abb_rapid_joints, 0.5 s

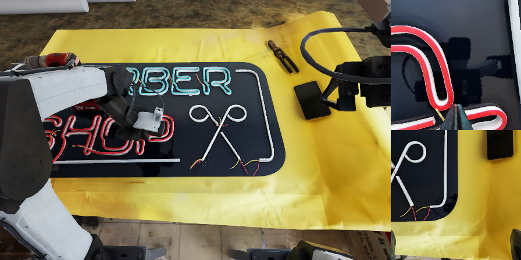R joints -12 76 98 -85 -6 -12, 267 -271 315, 46 1 -89, 2 -100 0, 98. L joints -3 111 75 -56 17 97, 336 167 40, -5 -28 -96, -99 16 1, 1. Camera 47 -2 566, 52 2 -86, 2 -100 -1
T_ROB_R: MoveAbsJ [-12.4,75.9,98.0,-85.3,-5.9,-11.9], vmax, fine, tool0;
T_ROB_R: g_MoveTo 98.2;
T_ROB_L: MoveAbsJ [-2.6,111.4,75.0,-56.1,16.7,96.7], vmax, fine, tool0;
T_ROB_L: g_MoveTo 0.9;

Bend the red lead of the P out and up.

T_ROB_L: MoveAbsJ [-0.5,98.9,59.0,-32.9,15.3,39.0], vmax, fine, tool0;
T_ROB_L: g_MoveTo 0.0;
